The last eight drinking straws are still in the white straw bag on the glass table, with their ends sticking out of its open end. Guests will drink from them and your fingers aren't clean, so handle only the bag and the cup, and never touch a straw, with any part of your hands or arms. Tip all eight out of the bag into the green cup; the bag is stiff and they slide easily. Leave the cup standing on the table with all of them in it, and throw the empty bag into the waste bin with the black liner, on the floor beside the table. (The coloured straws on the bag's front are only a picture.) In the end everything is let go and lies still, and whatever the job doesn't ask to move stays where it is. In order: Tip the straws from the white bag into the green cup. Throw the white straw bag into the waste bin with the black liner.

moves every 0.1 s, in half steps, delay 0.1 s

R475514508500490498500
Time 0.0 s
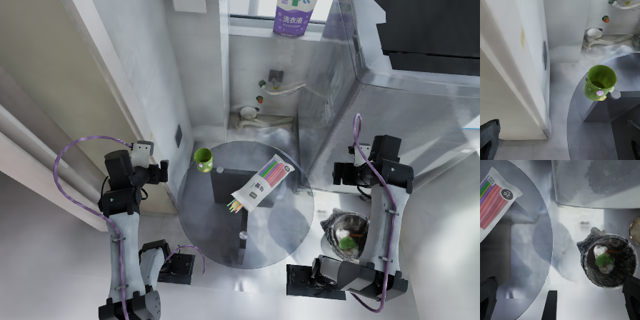C559 R594678344503588547600500493090 L434679357510557582599499488090

R448528518497478496500
R448528518499478496500
R445526524503476495500
R446528528505476495500
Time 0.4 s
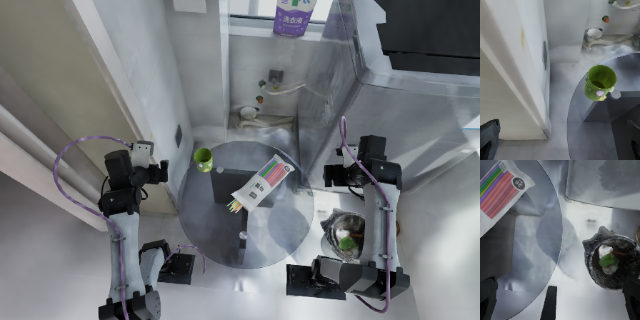C559 R586684346498590543600500505090 L434679357510557582599499488090

R436534532505470495500
R432538532507468495500
R434542534507466493500
R438544535507466493500
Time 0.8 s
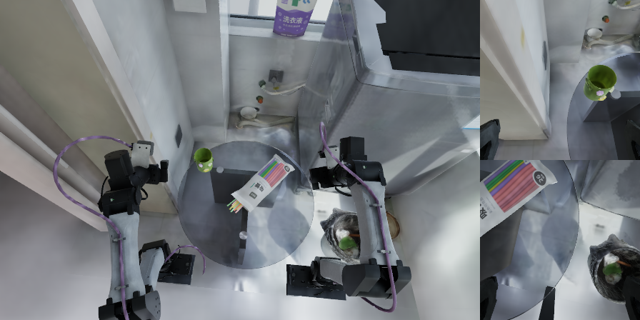C559 R575692348493591541598498521090 L434679357510557582599499488090

R441546537507464493500
R441552539507464495500
R444550534505466495500
R442552535505462495500
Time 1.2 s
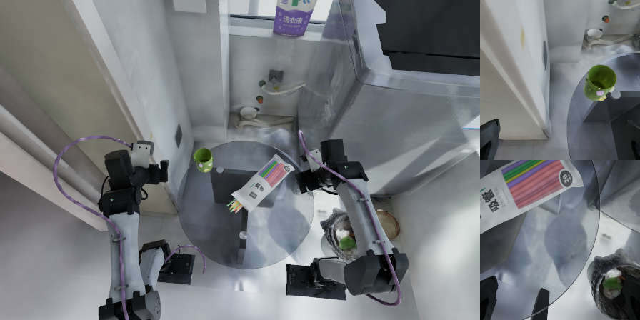C559 R566701351489592538592496538090 L434679357510557582599499488090

R440552535507460495500
R446548530506462497500
R446554528506458497500
R446558528506456499500
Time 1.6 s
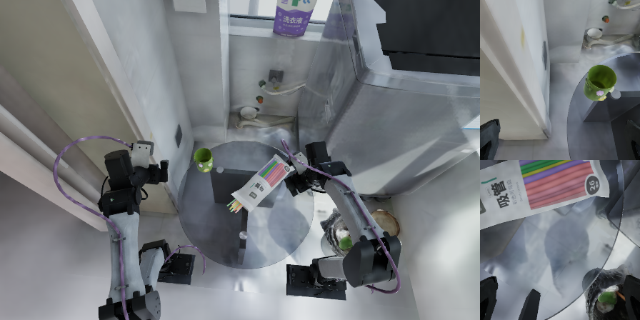C559 R560710354485593535584493554090 L434679357510557582599499488090

R453548523506460499500
R453552521504458499500
R455548521504456499500
R460544518504460501500
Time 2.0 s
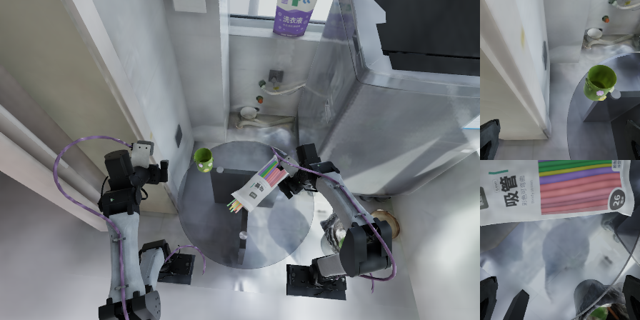C559 R554719357482593531572491568090 L434679357510557582599499488090

R465542511502460502500
R471536508502464502500
R471532508502464502500
R472530504500468502500
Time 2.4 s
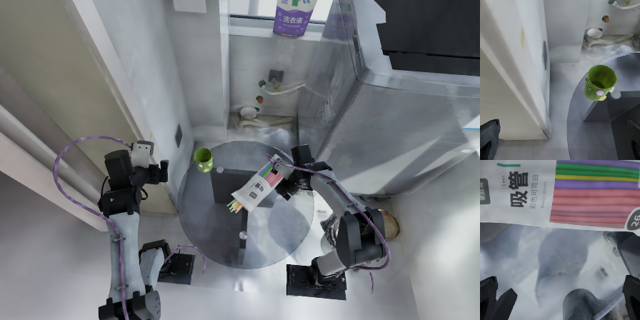C559 R552726358478594528561491579090 L434679357510557582599499488090

R476522502500474502500
R480518499500478502500
R482518499500478502500
R483522496498478502500
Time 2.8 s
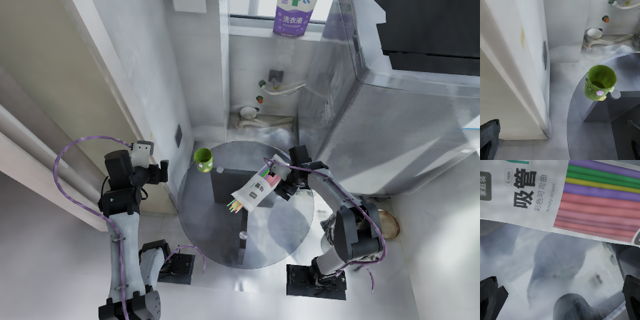C559 R551729359477594526553490584090 L434679357510557582599499488090

R483526496498476502500
R485524494498476502500
R487516496499482504500
R487510496499488504500
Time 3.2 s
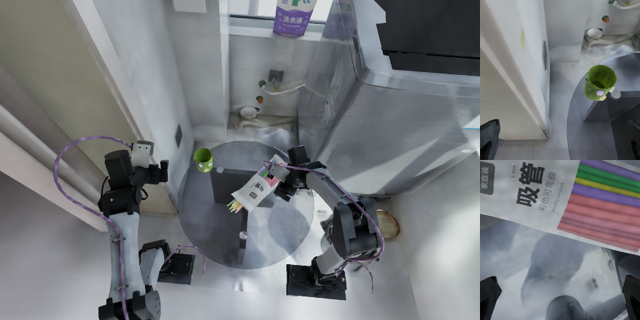C559 R550732359476594524545489589090 L434679357510557582599499488090

R489506496499492504500
R489506496497494505500
R489506496497494505500
R489506496497496505500
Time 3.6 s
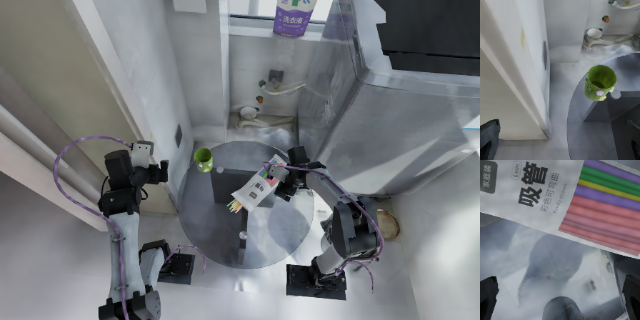C559 R550732359475594523544489589090 L434679357510557582599499488090

R491504495499496504500
R493502497
R496502499
hold
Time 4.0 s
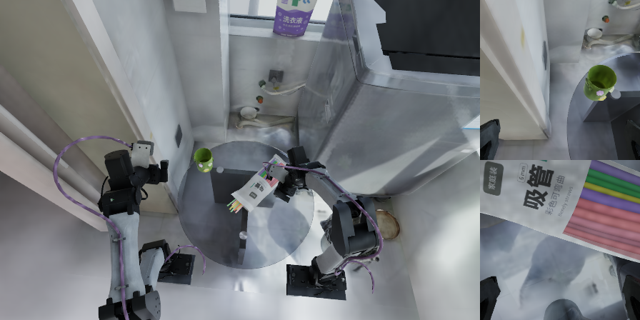C559 R549732359473594522542491590090 L434679357510557582599499488090

hold
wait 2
R495518505497500496500
R488536512495500493500
R484552516489502477500
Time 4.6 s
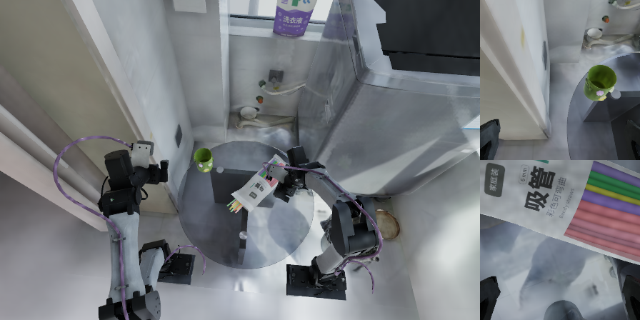C559 R548735358473594520541492591090 L434679357510557582599499488090

R485556524487506466500
R491544532490508459500
R500536530492510457500
R509532521493510467500
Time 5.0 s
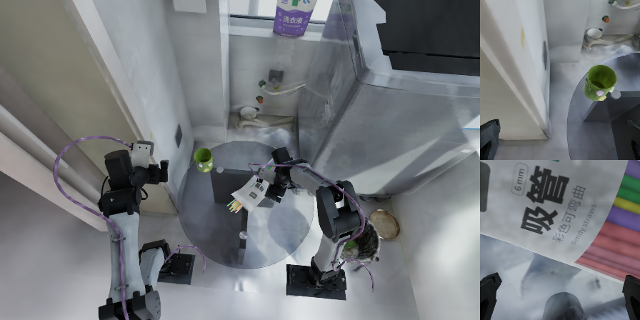C559 R542745361487598512538494592090 L434679357510557582599499488090

R514528514497510476500
R512522512498510484500
R504516516501508490500
R499514520503506492500
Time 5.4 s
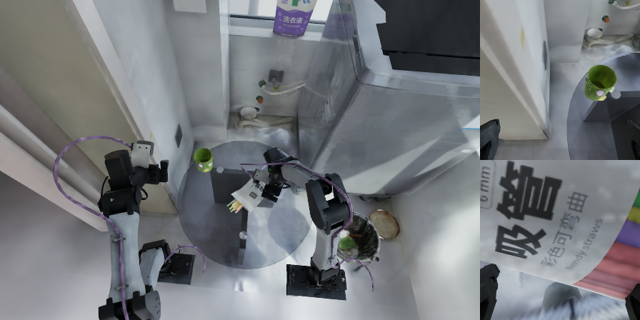C559 R542750363495599510540493591090 L434679357510557582599499488090

R497516519503504493500
R498522514501504494500
R501526510499504496500
R514526496499510496500
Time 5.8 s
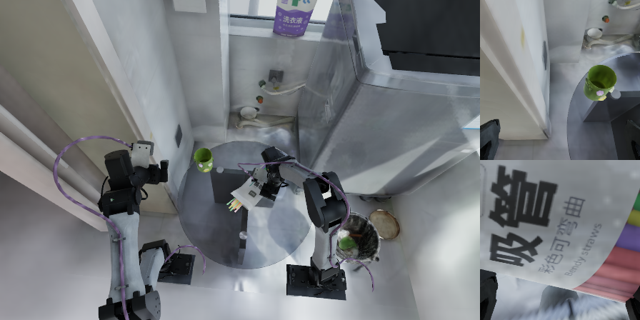C559 R541751365496599512540490591090 L434679357510557582599499488090

R528524482497518496500
R547524465495528495500
R565516450493536495500
R581514435489544494500
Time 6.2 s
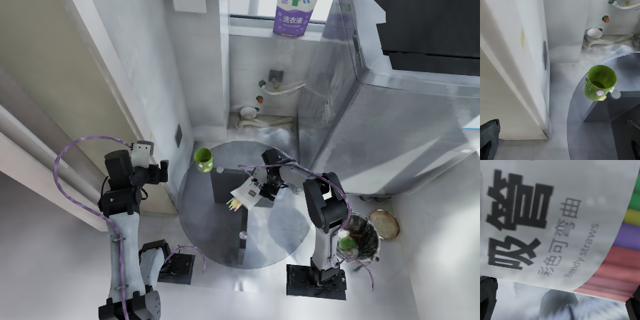C559 R542752365494598517546487588090 L434679357510557582599499488090

R590514428487548492500
R590514426485550492500
R588514424485550492500
R588514424485552492500
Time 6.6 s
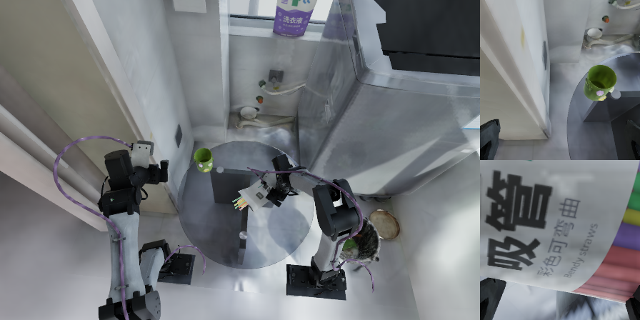C559 R553752358497598518562488577090 L434679357510557582599499488090

R588514422485552492500
R586514423485550494500
R584514423485550494500
R572514429485544494500
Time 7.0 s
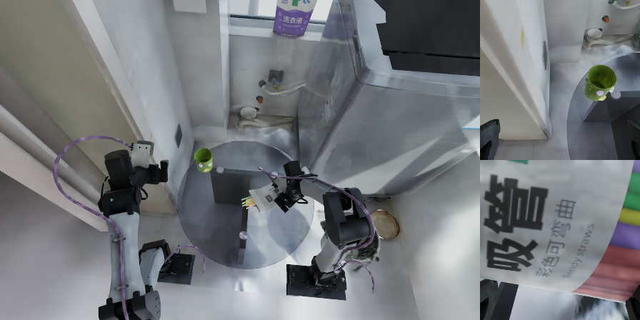C559 R563752351500598518577488562090 L434679357510557582599499488090

R561514434485538494500
R543498447485526494500
R531484453483520494500
R528470455484518500500
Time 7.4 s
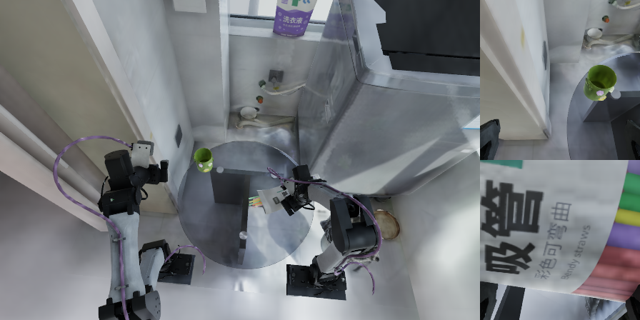C559 R568751347502599516584489553090 L434679357510557582599499488090

R526458458487518506500
R532446467492522517500
R533438479496526529500
R540438484497530537500
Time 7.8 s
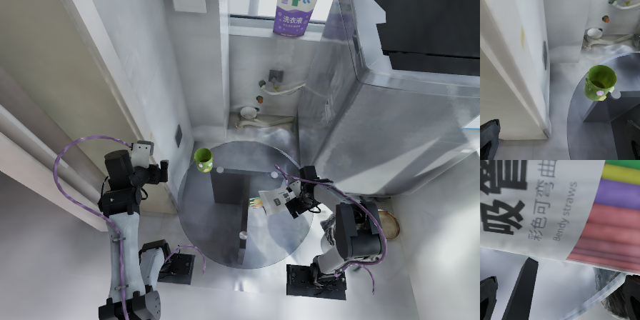C559 R573746341497599510590498544090 L434679357510557582599499488090

R540442486498528541500
R541446490498526543500
R541448492500524544500
R544452496500522544500
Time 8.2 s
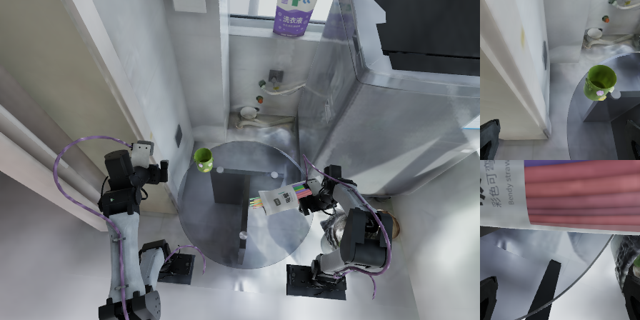C559 R583740340477596512595520524090 L434679357510557582599499488090

R546458497501522546500
R544468498499520547500
R544476496497520549500
R542480496499520549500
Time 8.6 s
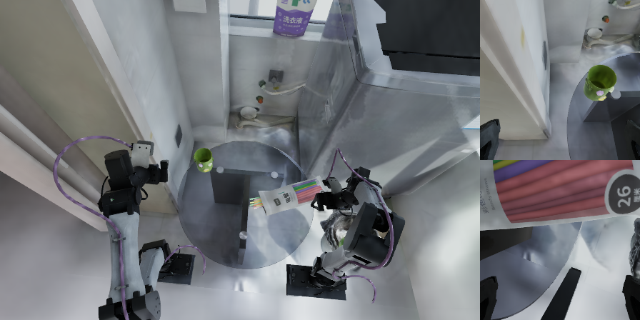C559 R592737341461591517592537512090 L434679357510557582599499488090

R542482498501522548500
R540486498501522548500
R538488500501522548500
R535492501501524548500
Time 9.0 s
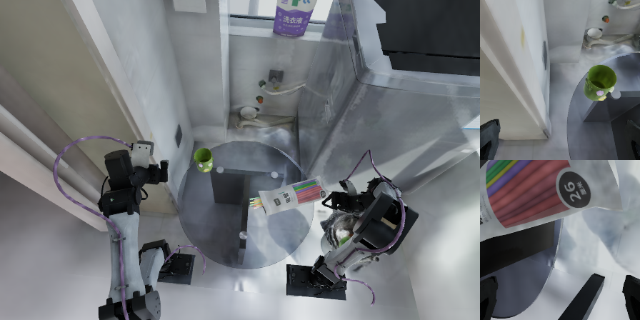C559 R602738341445580524582557499090 L434679357510557582599499488090

R533494501501524550500
R529498502501526550500
R527500504499526551500
R521502505499528551500
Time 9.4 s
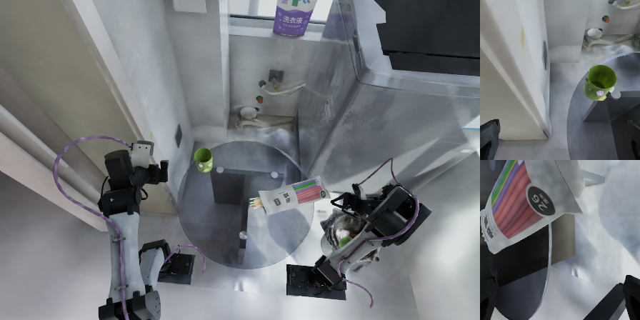C559 R609741342433567532567573489090 L434679357510557582599499488090

R519504505499528551500
R513504506499530551500
R511506506499530551500
R505504507500532553500
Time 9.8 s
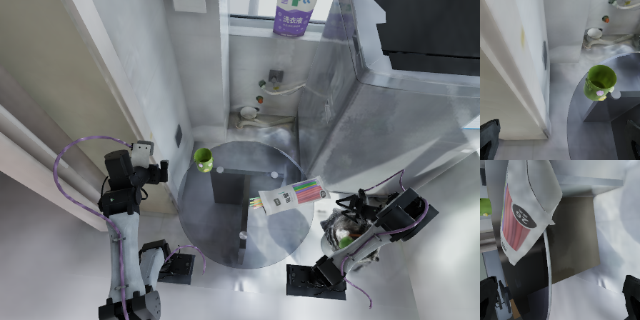C559 R613746342425551542548586481090 L434679357510557582599499488090

R503504510500532553500
R500502512499532551500
R498498512499530547500
R500490512498524539500
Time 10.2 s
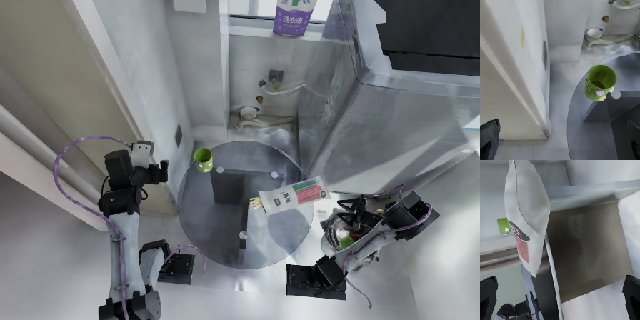C559 R613751344423534554525594476090 L434679357510557582599499488090

R499486510498518529500
R497486510497514523500
R494488511497512521500
R489494510495510521500
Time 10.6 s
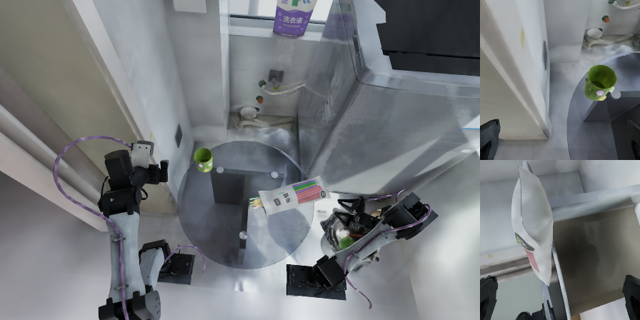C559 R613751346424527559515596476090 L434679357510557582599499488090

R489498506495508519500
R488498504494506515500
R490496501494504513500
R494494499494502511500
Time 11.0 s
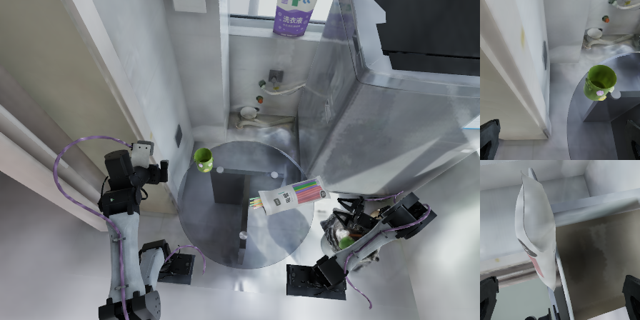C559 R612752347425524562511596476090 L434679357510557582599499488090

R494492499494502511500
R493494497494502511500
R493494497494502511500
R493494497493500509500
R493494497493500509500
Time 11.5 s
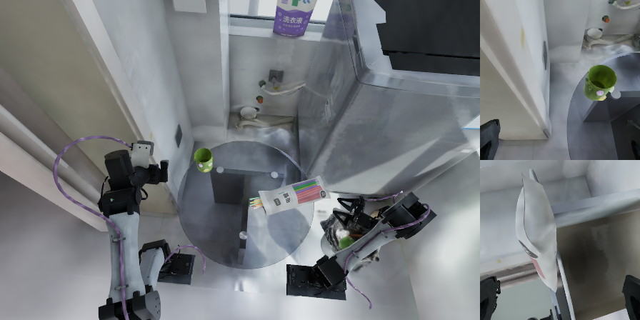C559 R612751347425523562509596475090 L434679357510557582599499488090

R496494499495500507500
R498496498
hold
hold
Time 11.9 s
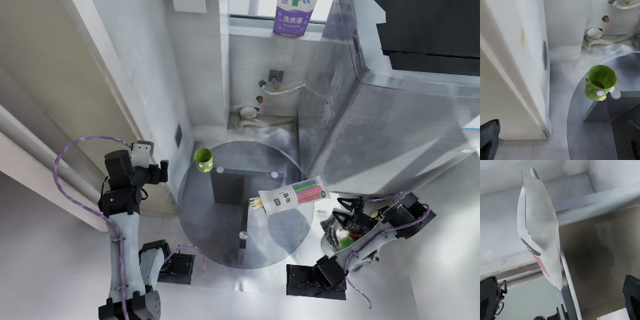C559 R611751346424522561506596473090 L434679357510557582599499488090

hold
hold
R490500514502498498500
R477500526
R468502541502494498500
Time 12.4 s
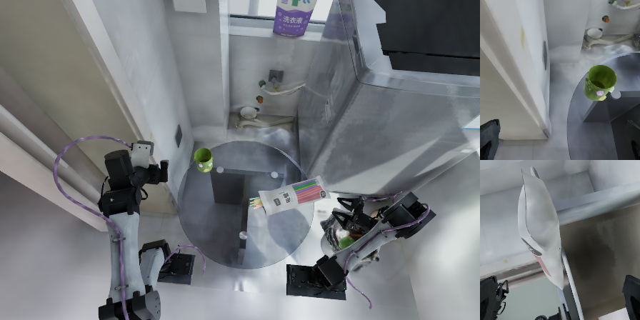C559 R608751348423522560505596471090 L434679357510557582599499488090

R465500550503492495500
R470496557505496493500
R475494560507500493500
R475490562509504493500
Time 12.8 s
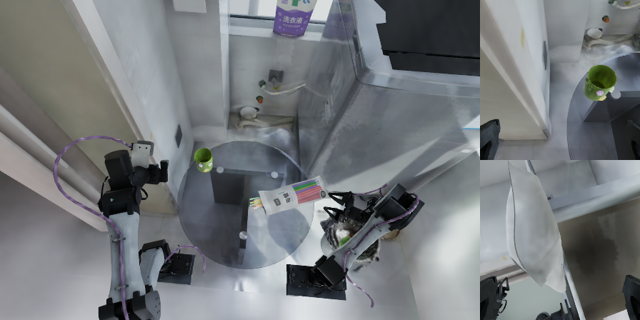C559 R601753354419522555504595469090 L434679357510557582599499488090

R477484564511504490500
R481482561511506490500
R484482559513506490500
R498482545513506490495
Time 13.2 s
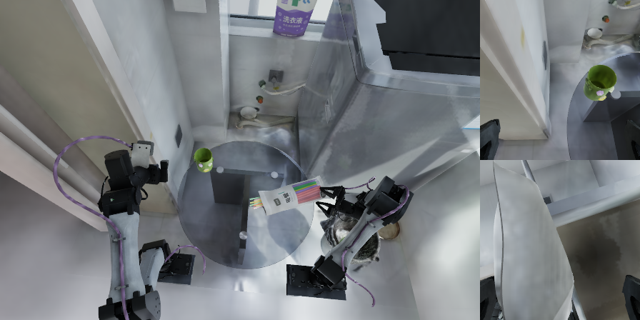C559 R594753360419523554505594467090 L434679357510557582599499488090

R511480535515506492495
R520474527515506492492
R519468519515504492492
R516466516515504492492
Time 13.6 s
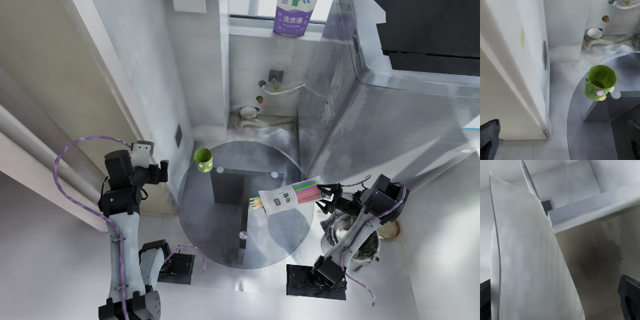C559 R593753363420523555504594467080 L434679357510557582599499488090

R516464514515502492492
R514466512515502492492
R514470512515502492492
R514472514515502492492
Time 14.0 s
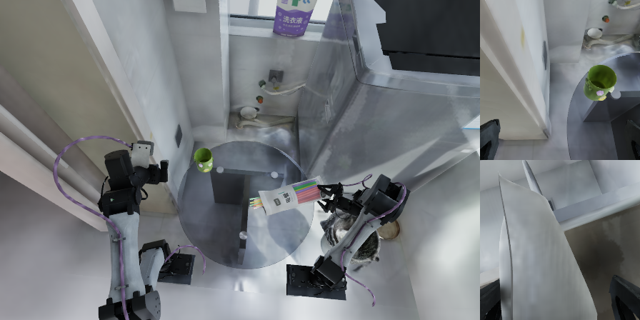C559 R593752363420523555504594467068 L434679357510557582599499488090

R514472512515502492492
R514472512515502492492
R514472512515502492492
R512476512513502492492
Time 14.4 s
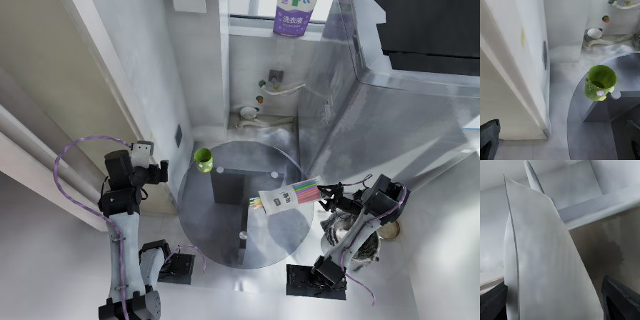C559 R594750364420523556506595469056 L434679357510557582599499488090

R507486507509502495492
R503498504506502497492
R500504500502500500492
R502502500500500500492
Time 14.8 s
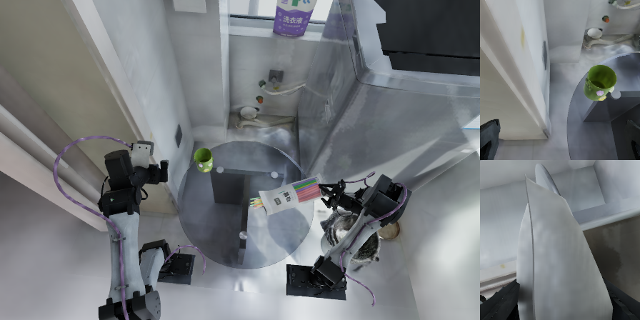C559 R594748365421523557508596473045 L434679357510557582599499488090

R502502500500500500492
R502502500500500500492
R502502500500500500492
R502502500500500500492
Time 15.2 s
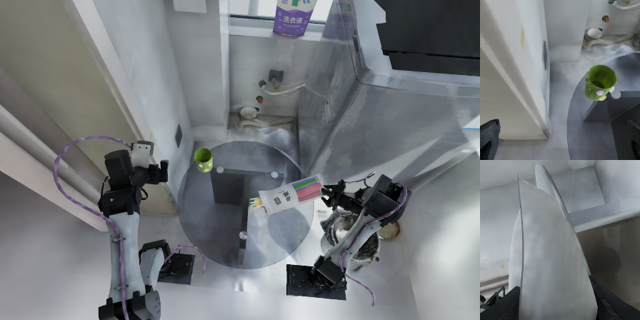C559 R595748365421523557508596473033 L434679357510557582599499488090

R502502500498500500492
R500502500498500500492
R500502500498500500492
R500504500498500500492
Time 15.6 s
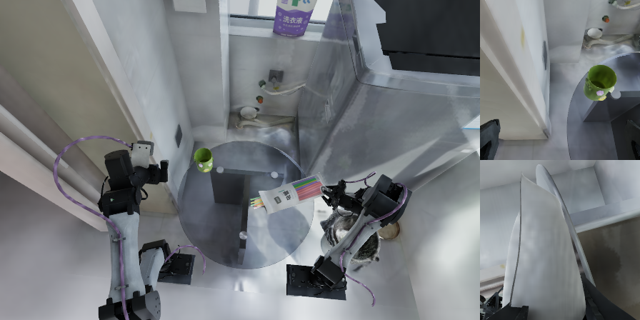C559 R595748365421523558508596474021 L434679357510557582599499488090

R500504498498500500492
R498504498498500500492
R498504498498500500492
R498504498498500500493
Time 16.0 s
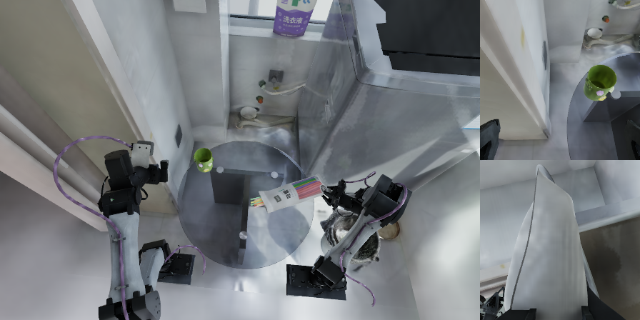C559 R595748365421523558508596474017 L434679357510557582599499488090

R498504498498500500495
R498504498498500500506
R498480498494500503500
R495456497491500505500
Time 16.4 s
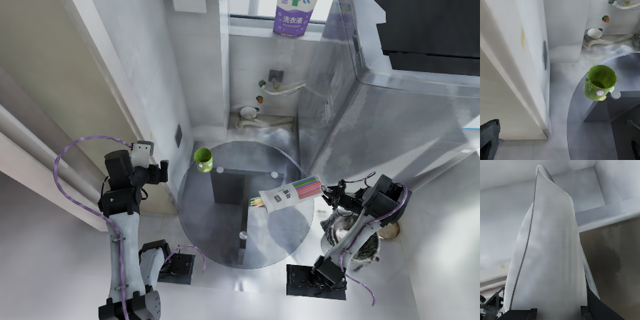C559 R595748365421523558508596473016 L434679357510557582599499488090

R490418501488502504500
R489384510488504500500
R482368517491508495500
R471374522491510495500
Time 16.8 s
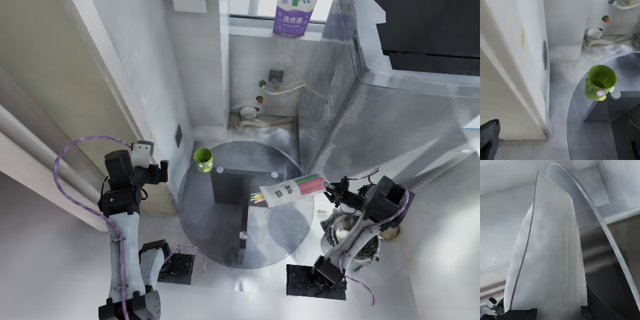C559 R595734366423524559507595470016 L434679357510557582599499488090

R459398524493512497500
R460414530495516497500
R459426536499520496500
R460428544503524495500
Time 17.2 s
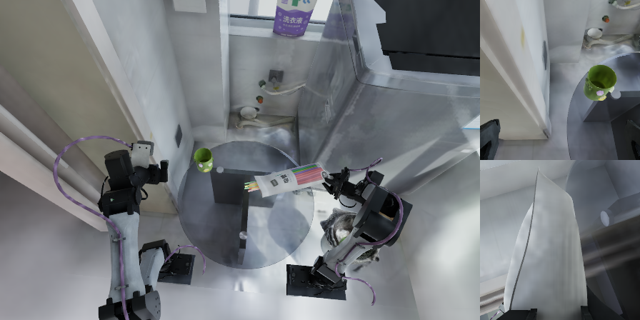C559 R586719367425526561505594466016 L434679357510557582599499488090

R453428551509528495500
R446424558515532494500
R443430563519532495500
R443434565524534497500
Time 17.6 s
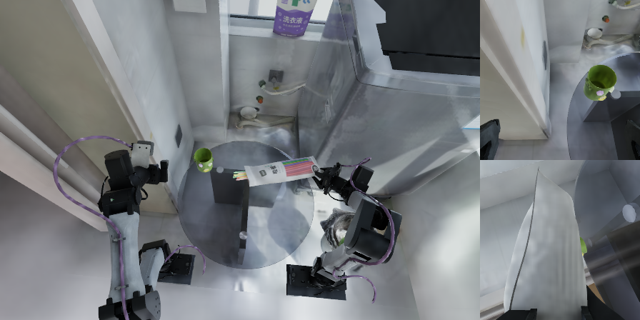C559 R574713371430528566503593464017 L434679357510557582599499488090

R454442561524532497500
R452450560526530496500
R450450560528526496500
R455454553528524496500
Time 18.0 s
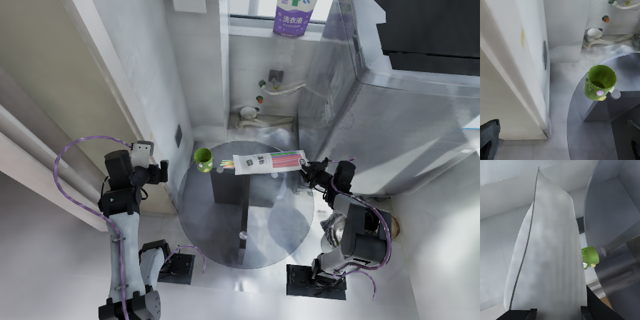C559 R562711377436526572500594467017 L434679357510557582599499488090

R453468553526520496500
R454482555522520497500
R463486548520516497500
R467478547520514497500
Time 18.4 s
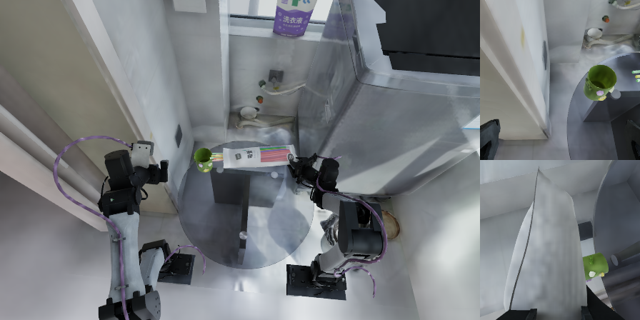C559 R551713381438525574501595469017 L434679357510557582599499488090

R477464550524514498500
R477460552524512498500
R476462546524510498500
R489460536522510499500
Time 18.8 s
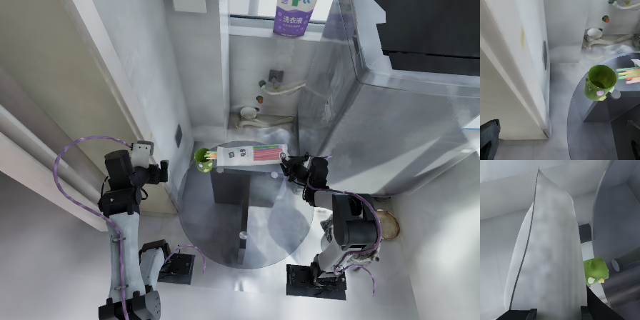C559 R546715385440525576501595470017 L434679357510557582599499488090

R491462532520508499500
R492462531520508501500
R487462532520506501500
R484466531518504501500
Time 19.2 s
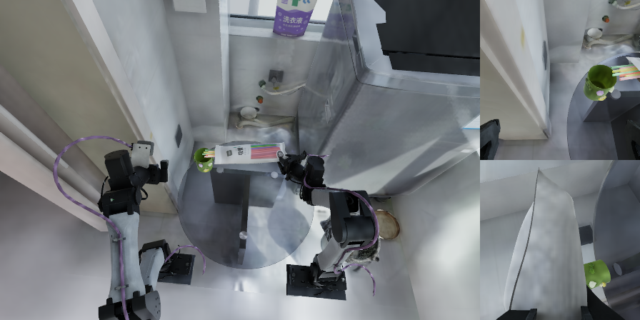C559 R544715387440525576501595470017 L434679357510557582599499488090

R486464528518504499500
R486462528518504499500
R490462526518504499500
R493466523518506499500
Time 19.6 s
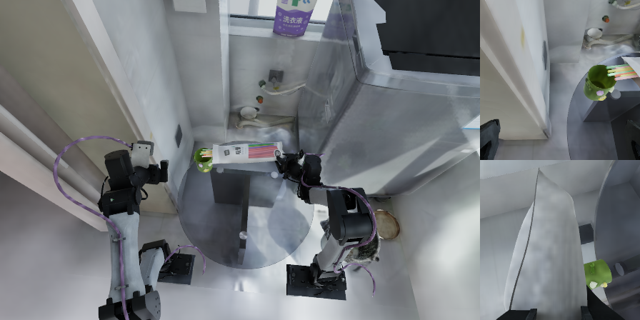C559 R542715388439524575501596470017 L434679357510557582599499488090

R499468522516506500500
R501468520516506500500
R501466520516506500500
R501466520516506500500
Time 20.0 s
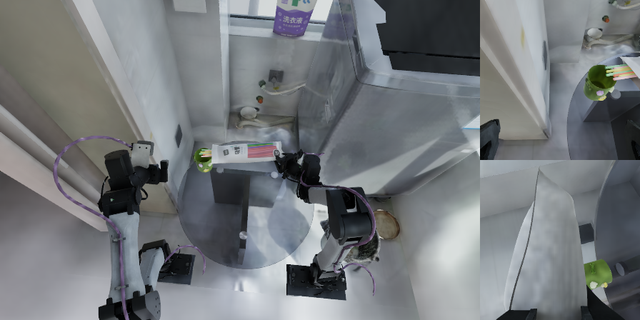C559 R542715388439524576502596470017 L434679357510557582599499488090

R501468518516506500500
R500474514514504500500
R501484508508502501500
R501492504
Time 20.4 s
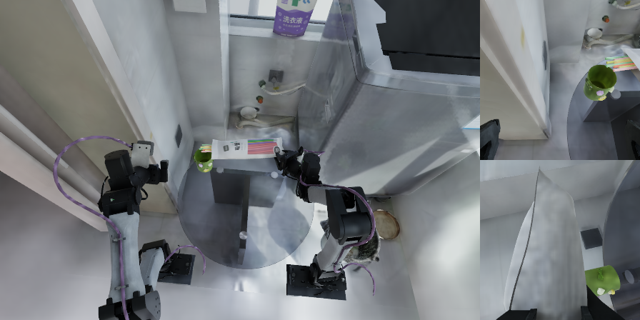C559 R542711391441519578501597477017 L434679357510557582599499488090

hold
hold
hold
hold
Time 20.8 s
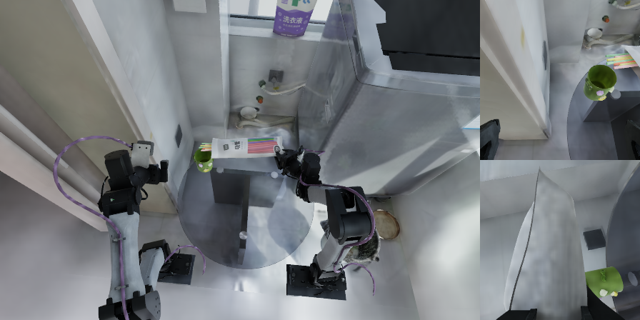C559 R542711391441519578501597478017 L434679357510557582599499488090

R500504500504500501500
R500506502508500501500
R500514500508500501500
R500520498506500501500
R499526494506500499500
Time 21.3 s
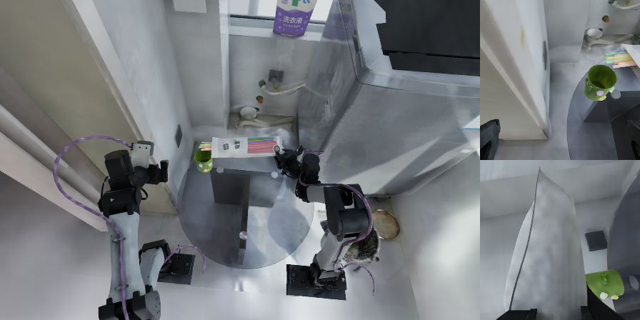C559 R542712392441515579500598481017 L434679357510557582599499488090

R499532490
R500536488504500497500
R500536488
R501534490503500495500
